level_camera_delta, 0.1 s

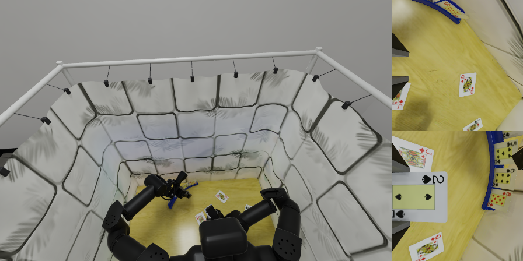R 71 1186 377, -23 74 63, 83 -19 52, 62. L -89 1129 491, 56 82 13, 62 -31 -72, 26. Camera 1297, -2 72 70, 100 3 0

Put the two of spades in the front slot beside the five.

R510490509508499502495 L518496485498503489501
